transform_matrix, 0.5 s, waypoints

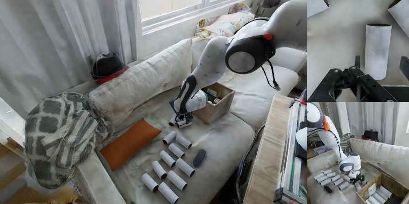R 546 -95 224, 0 0 -100, 84 -54 0, 65. Camera 275 543 1071, 47 -54 -70, -79 -61 -6
matrix: 0.542 0.840 -0.005 0.546 0.840 -0.542 0.001 -0.095 -0.002 -0.004 -1.000 0.224; gripper: 0.065

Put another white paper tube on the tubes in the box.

matrix: 0.542 0.840 -0.001 0.550 0.840 -0.542 0.004 -0.094 0.002 -0.003 -1.000 0.177; gripper: 0.066
